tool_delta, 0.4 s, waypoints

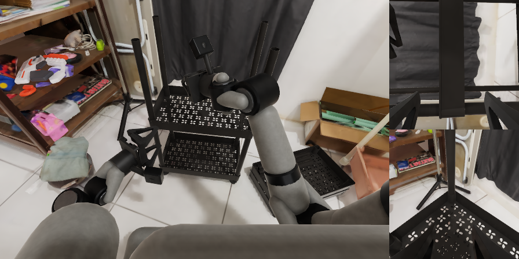R -12 295 476, -52 37 77, 83 -1 56, 38. L -111 414 366, 61 4 79, -1 100 -5, 69. Base. Camera 719, 0 72 70, 100 0 0

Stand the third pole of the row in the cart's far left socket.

R499499500500500500501 L501500499500500500501 B500500500
